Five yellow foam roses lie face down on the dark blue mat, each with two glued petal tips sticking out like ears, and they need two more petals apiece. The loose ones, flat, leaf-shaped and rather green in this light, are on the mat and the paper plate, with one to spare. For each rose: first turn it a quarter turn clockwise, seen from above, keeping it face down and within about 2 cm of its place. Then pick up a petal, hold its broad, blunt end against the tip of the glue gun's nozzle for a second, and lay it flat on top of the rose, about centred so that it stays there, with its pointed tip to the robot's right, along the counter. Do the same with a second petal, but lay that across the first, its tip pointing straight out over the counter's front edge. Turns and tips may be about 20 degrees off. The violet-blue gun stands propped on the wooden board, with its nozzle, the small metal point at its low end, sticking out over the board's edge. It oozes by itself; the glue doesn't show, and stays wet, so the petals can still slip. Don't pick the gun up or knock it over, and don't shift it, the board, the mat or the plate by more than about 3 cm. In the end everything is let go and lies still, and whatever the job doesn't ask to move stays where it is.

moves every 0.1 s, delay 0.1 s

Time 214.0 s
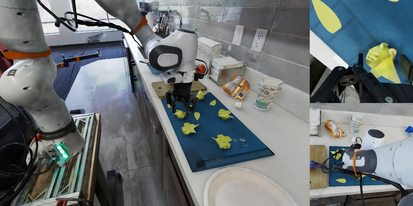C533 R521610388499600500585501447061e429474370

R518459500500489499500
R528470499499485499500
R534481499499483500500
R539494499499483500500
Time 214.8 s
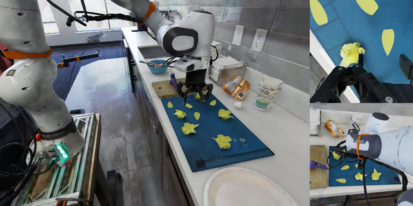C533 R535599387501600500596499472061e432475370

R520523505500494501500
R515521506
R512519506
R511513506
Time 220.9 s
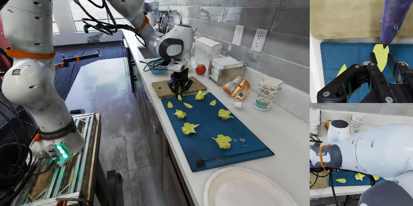C533 R525611427499600502598500519024e437480381

R499500498
R499500498
R500500497
R500500497
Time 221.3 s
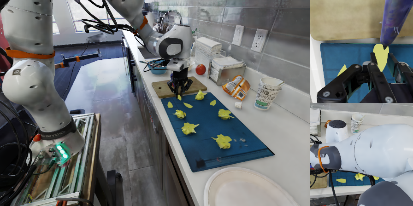C533 R525611427500600500598500519024e437480382

R499500497
hold
hold
hold
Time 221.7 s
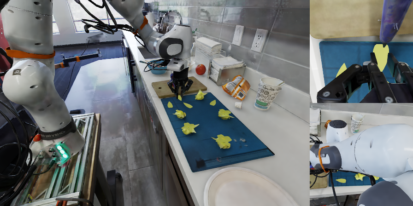C533 R525612426500600499598500518024e437480382

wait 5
R499500501
R500499502
R500499503
R500499503
R500499503
R500499502
hold
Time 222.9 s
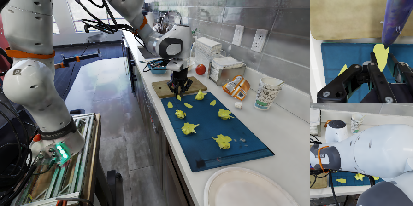C533 R525612427500600499598500519024e437480382

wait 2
R502497501
R503495501
R503493502501500499490
R504491502
R503491502
R503491501501500498490
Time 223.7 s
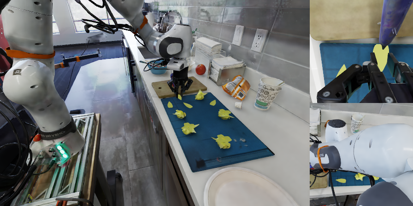C533 R526611427501600500598499519024e437480382

R501492501
R500494500
R500495500
R499496500
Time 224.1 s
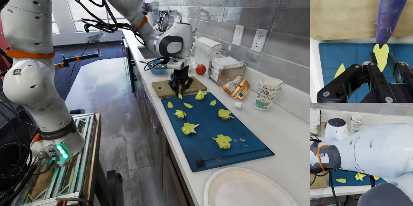C533 R526610428501600500598499519024e437480382

R499496500
R499496500
R499497500
R499499499
R498500499
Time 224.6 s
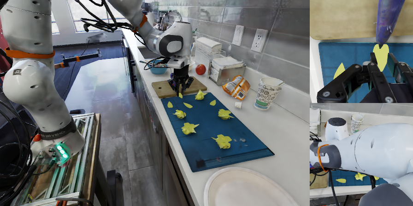C533 R526609428502600500598498519024e436480382

hold
hold
hold
hold
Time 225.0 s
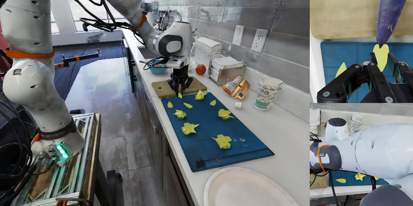C533 R526609427502600500598498519024e436479381

hold
hold
hold
hold
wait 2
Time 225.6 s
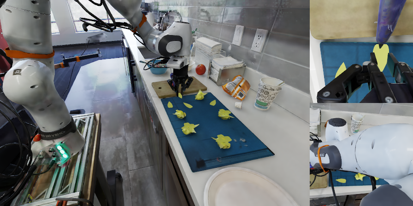C533 R526609428502600500598498519024e436479381

hold
hold
hold
hold
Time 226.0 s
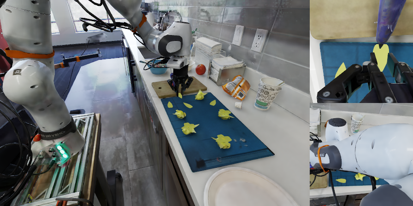C533 R526609428502600500598498519024e436479381

hold
hold
hold
hold
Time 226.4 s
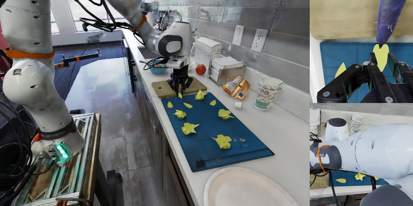C533 R526609428502600500598498519024e436479381

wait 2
R503503500
R505505501500500501490
R505507497
R505508493499500502490
R507506489
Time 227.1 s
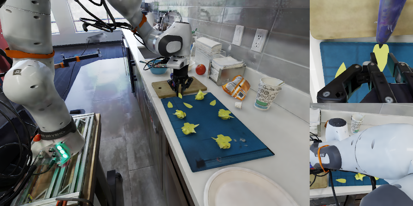C533 R526609427502600500598498519024e436479381

R508504486
R508493486
R507484487
R503473485
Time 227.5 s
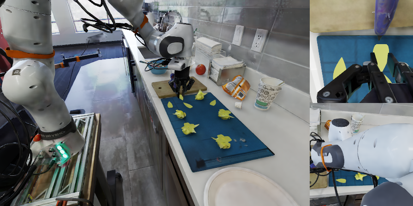C533 R527609424502600500598498517024e436479380

R499465481499498502490
R495468471499498503490
R491475462500498503490
R488485455500498503490
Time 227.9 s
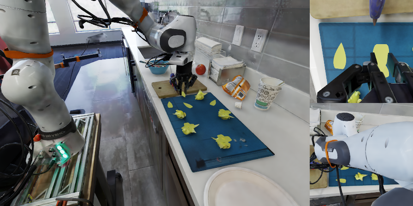C533 R529601419503600500598498517024e433477378

R484492452500498503490
R482496453500498503490
R482497454501497503490
R483498456501497502490
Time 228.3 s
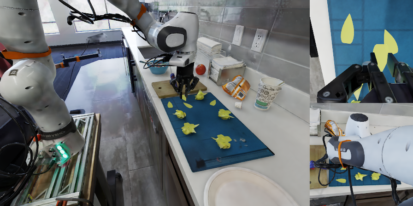C533 R527599405501600498598499517024e428474373

R485499460502498501490
R489499472
R491502478
R493504483502498500490
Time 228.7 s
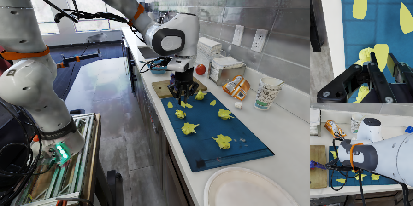C533 R523599393500600498598500518024e425472370

R494505485502498501490
R496504490
R497505494
R499506498
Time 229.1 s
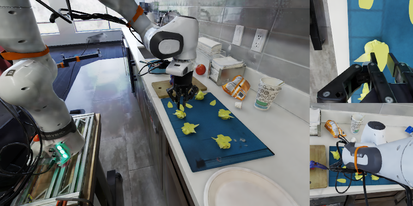C533 R522601388500600498598501518024e424472369

R499508499
R500510499
R501511499
R502512500
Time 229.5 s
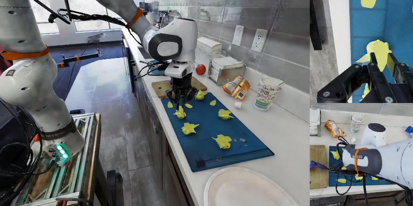C533 R521603388500600498598500518024e424472369

R503511500
R503508500
R504506500
R504504500
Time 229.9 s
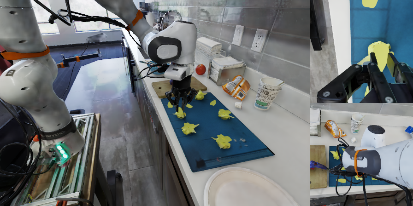C533 R521605388500600498598500518024e425472369

R504504500
R504504500
R503503501
R503502501
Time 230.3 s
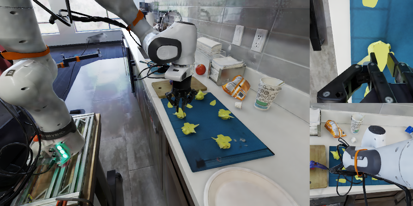C533 R521605387500600499598500519024e425472369

R503501502
R503500502
R503499501
hold
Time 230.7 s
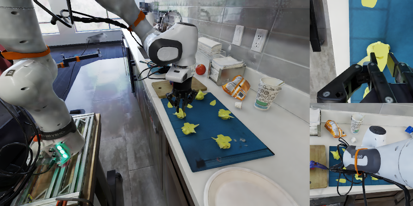C533 R521606387500600500598500519024e426473369

hold
hold
hold
hold
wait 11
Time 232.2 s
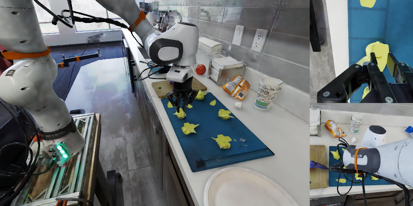C533 R522606388500600500598501519024e427473369

R499500500500500499536
R500499500500500499536
R500499500500500499536
R500500500500500499527
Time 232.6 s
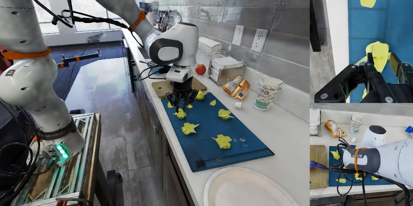C533 R522606388500600500598501519037e427473369

R500500500500500499518
R500500500500500499509
R500499500
hold
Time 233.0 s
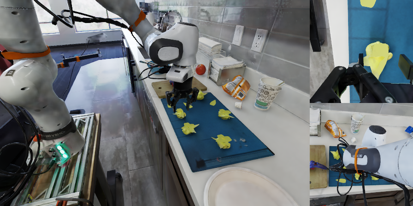C533 R522606388500600500598500519060e427473369

R499500500
hold
R499500500
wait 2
R499492500
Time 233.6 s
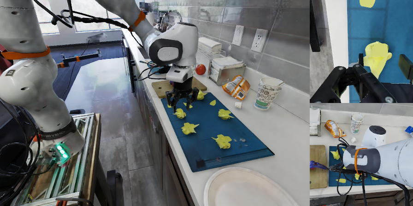C533 R522606388500600500598500519060e426473369

R499484500
R496478509500503500500
R490475517500505501500
R483480530499507502500
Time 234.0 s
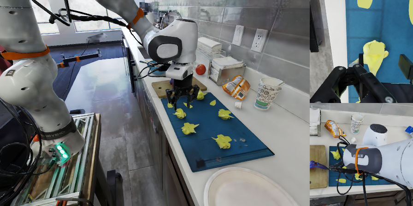C533 R522602389502600500598498518060e424472369

R479487538499508503500
R477496542499508503500
R477503542498508503500
R479512537498508502500
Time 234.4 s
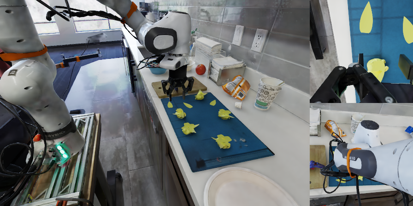C533 R518598401502600501599498512060e420470370

R482517532498508502500
R489516521498506501500
R496521511498504500500
R502524505498503500500
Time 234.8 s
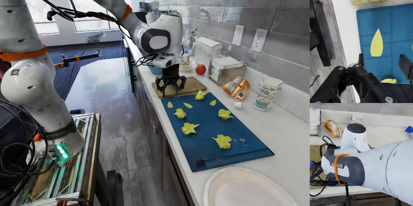C533 R511601411500600501600500505060e420471372

R504526502
R505521502
R505519502
R505516502
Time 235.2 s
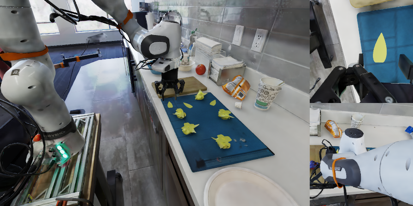C533 R511606411500600501600500503060e422471373

R505516502
R504516502
R504514501
R504514501
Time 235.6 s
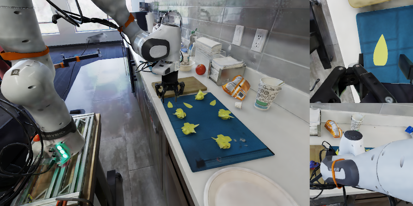C533 R511609411500600501600500503060e424472374

R504514501
R504513501
R504511501
R504509501
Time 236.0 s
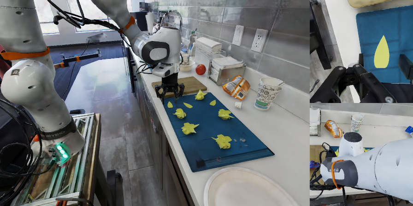C533 R511611411500600501600500503060e425473374

R504507502
R504506502
R504505502
R504504502
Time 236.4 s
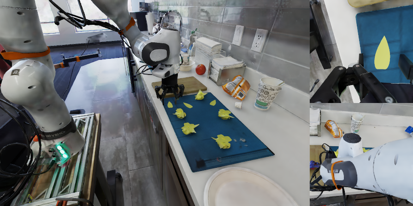C533 R511612411500600500600500503060e426473375

R505502501
R504500501
R503499500
hold
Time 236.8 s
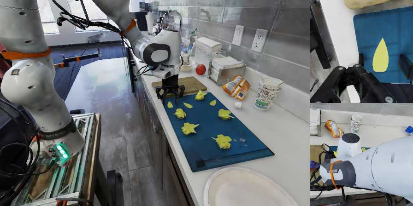C533 R512613412500600499600500503060e428474375

hold
hold
R498500499
R498500499
R498500499
R498500499
R498500499
R498500499
R498500499
R498500499
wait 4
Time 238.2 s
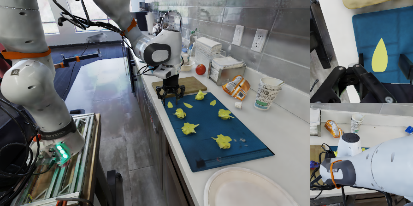C533 R512613412500600499600500503060e428474375

R500499500500499500460
R500499500500499500460
R500499500500500500460
R500499500500500500460
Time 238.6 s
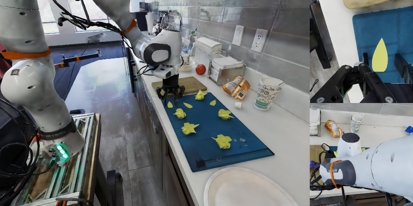C533 R512613412500600499600500503042e428474375

R500499500500500500463
R500499500500500500472
R499499500500500500476
R499499500500500500476
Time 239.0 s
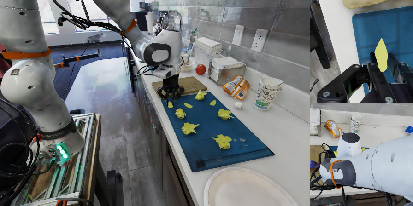C533 R512613412500600499600500503024e428474375

R499499500500500500476
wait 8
R500492500
R500485500
R500475500501499500490
R501466501
R502471502501490500490
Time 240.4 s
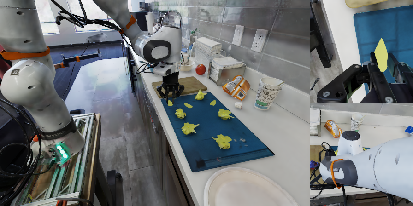C533 R512609411500600499600500503024e425473374

R503478503501482500490
R504487503501476500490
R505493503500473501490
R506496504500472501490
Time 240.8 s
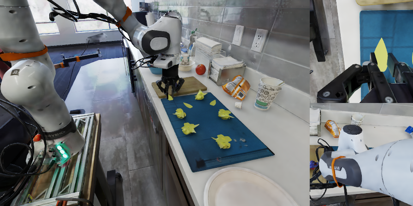C533 R511602411501600499598499519024e421471372

R508496504500472501490
R509496504501472501490
R510496504501472501490
R510497504501472501490
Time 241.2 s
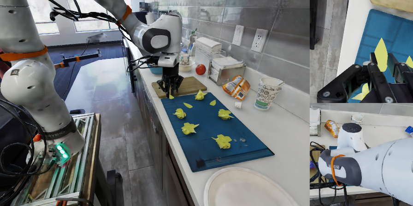C533 R512601412500600499589500546024e420471372

R510497505501472501490
R510498506501471501490
R510499507501471501490
R511500507501472501490
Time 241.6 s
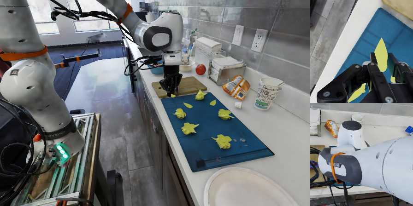C533 R513599413501600499572500569024e420471372

R511501507501472501490
R512502507501472501490
R512503507501471501490
R513504508501471501490
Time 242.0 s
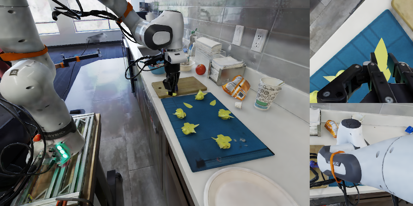C533 R514598414501600499550500587024e420471372

R513504508501472501490
R513505508501472501490
R513505508500472501490
R514505508500471502490
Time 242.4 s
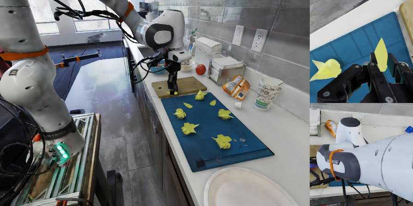C533 R515597415501600499524500597024e421471373

R514505508500471502490
R515506507501471501490
R515506507501472501490
R514507507501472501490
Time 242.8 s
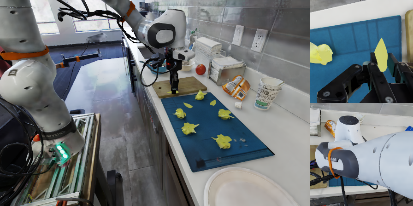C533 R517597416501600499495501600024e423472373

R514506508501472501490
R514506508501471501490
R514506508500471501490
R514506508500471501490
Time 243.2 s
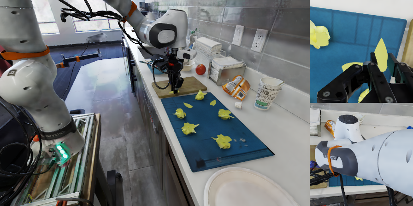C533 R518597417501600500467501594024e424472374

R514507507500471501490
R515507507500471501490
R515507506500471501490
R515508507501471501490
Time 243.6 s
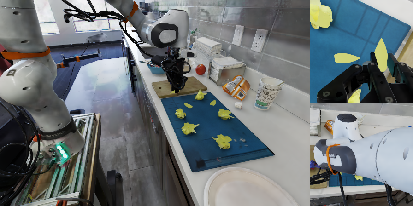C533 R519597418501600500442501581024e426473374

R515508507501471501490
R515508507501471500490
R515508507500471500490
R514509507500471500490
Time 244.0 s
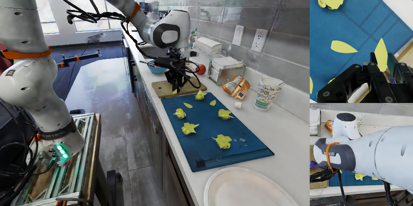C533 R521598419500600500421500561024e427474374

R514509507500471500490
R514510507501472501490
R515510507501472501490
R515511507501471501490
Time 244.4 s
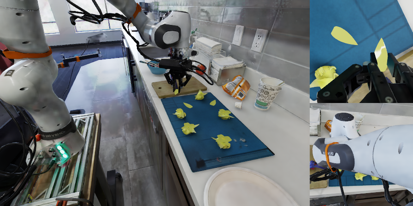C533 R522599421500600500407501537024e429474375

R514511507501471500490
R513511507500471500490
R512511506501471500490
R512512506501472500490
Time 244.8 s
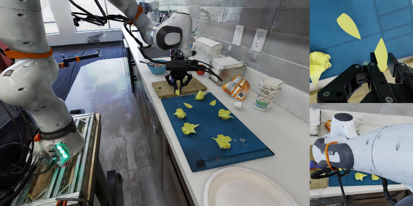C533 R523601422500600499400500509024e431475375

R512513506501472500490
R513519506501480500490
R512524508501488500490
R512526508502494499490
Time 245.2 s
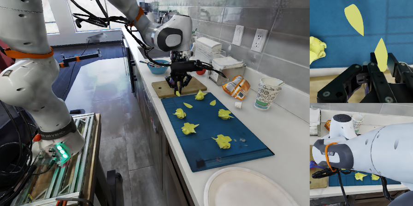C533 R523603422499600498401499485024e433476375

R513522509502497499490
R513519510502498498490
R513516511502498498490
R513515513503499498490
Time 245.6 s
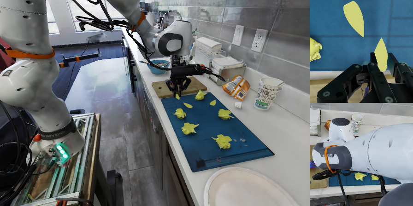C533 R523608422498600498402498483024e436478376

R512515513503499498490
R512513515502499498490
R511511516
R511509516
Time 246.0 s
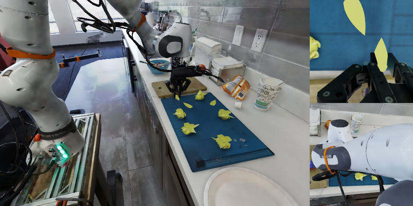C533 R522609424498600498402498481024e437479376

R511508514
R512507511
R512507509
R512508508
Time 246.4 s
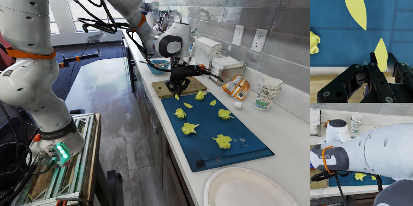C533 R523610425498600499402498481024e438479377

R510508507
R507506505
R504503503
hold
